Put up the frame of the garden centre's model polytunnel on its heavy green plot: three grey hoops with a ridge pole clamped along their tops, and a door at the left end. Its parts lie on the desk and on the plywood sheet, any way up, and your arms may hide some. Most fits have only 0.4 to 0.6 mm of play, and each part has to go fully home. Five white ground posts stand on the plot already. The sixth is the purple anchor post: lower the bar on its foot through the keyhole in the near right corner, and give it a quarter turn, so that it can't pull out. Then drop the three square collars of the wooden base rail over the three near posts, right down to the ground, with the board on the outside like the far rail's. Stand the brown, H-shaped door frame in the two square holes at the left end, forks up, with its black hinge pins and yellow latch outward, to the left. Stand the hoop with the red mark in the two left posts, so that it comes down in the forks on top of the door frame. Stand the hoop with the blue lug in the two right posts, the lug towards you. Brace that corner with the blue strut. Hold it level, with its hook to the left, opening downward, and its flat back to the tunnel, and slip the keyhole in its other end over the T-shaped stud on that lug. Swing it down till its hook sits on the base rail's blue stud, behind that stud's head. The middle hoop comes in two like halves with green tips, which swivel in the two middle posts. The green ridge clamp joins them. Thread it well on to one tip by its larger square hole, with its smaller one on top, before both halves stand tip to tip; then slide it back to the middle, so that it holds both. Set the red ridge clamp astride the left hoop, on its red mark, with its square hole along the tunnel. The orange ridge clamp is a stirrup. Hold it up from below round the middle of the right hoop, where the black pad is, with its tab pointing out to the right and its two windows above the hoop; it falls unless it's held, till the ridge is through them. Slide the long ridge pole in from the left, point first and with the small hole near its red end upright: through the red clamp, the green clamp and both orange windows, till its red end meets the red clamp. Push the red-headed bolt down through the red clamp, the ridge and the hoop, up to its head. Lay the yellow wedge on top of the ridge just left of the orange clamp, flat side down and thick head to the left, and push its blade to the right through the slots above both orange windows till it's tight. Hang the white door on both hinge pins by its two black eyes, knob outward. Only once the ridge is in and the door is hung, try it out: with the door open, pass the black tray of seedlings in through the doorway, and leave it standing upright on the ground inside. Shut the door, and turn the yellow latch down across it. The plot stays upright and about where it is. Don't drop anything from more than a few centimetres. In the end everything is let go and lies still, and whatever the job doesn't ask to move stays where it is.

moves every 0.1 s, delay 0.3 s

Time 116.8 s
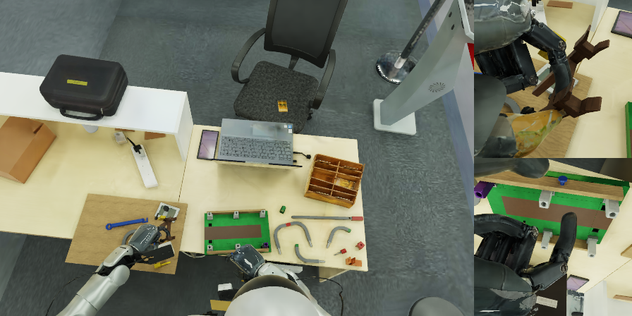C563 R496792295459591504441470575036e578778238 L442789320561579502501502400010e378748239

L532495506501499486494
L532497506500499486494
L532499507500498486494
L530499506500498487494
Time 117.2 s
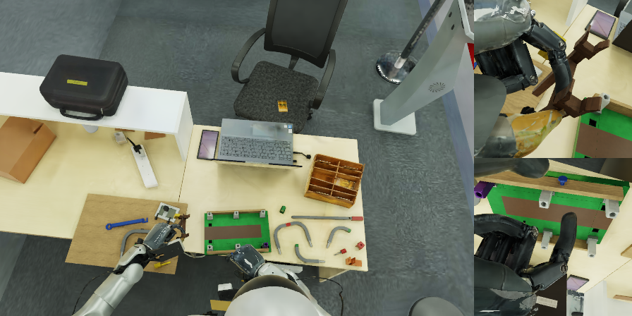C563 R496792295459591504441470575036e578778238 L455788322575566502502501400010e387757240

L519498504500499492494
L513503503500500495494
L511507504500499495494
L511507503500499495494
